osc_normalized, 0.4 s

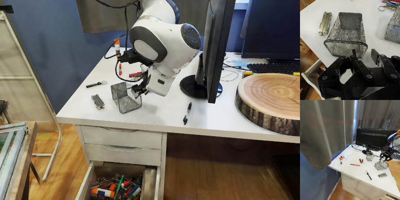R 463 323 67, -25 56 -79, 93 37 -3, 42. Camera 310 -314 490, 23 79 -57, 96 -28 0

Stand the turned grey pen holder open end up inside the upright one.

[-0.021, 0.047, -0.067, -0.004, 0.007, -0.009, 0.04]
